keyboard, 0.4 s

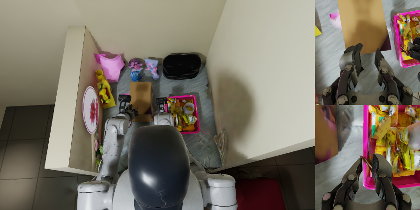R 38 1225 443, 8 86 51, 99 -13 6, 18. L -162 1113 435, 23 72 66, 97 -18 -14, 22. Camera 1384, -2 92 38, 100 2 0

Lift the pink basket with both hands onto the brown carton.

R> d100 r12 s9 i5 j9 x1 L> d103 f4 w11 k11 l1 x1
